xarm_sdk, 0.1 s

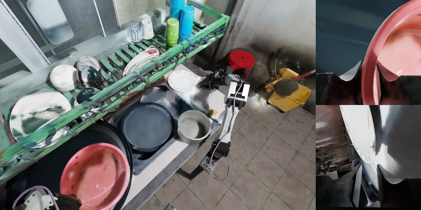R 362 -582 50, 85 22 -48, -46 -11 -88, 27. L 322 392 285, 75 -9 -66, 10 -97 24, 19. Camera 72 188 966, 37 -39 -84, -73 -68 0
right.set_servo_cartesian([361.5, -581.5, 50.2, -118.5, 0.5, -75.5])
right.set_gripper_position(259)
left.set_servo_cartesian([321.6, 391.9, 284.9, 160.4, -45.4, 19.9])
left.set_gripper_position(189)

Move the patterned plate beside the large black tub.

right.set_servo_cartesian([374.5, -574.8, 18.7, -118.6, 1.1, -75.4])
right.set_gripper_position(254)
left.set_servo_cartesian([321.8, 392.0, 284.7, 160.3, -45.4, 20.0])
left.set_gripper_position(0)
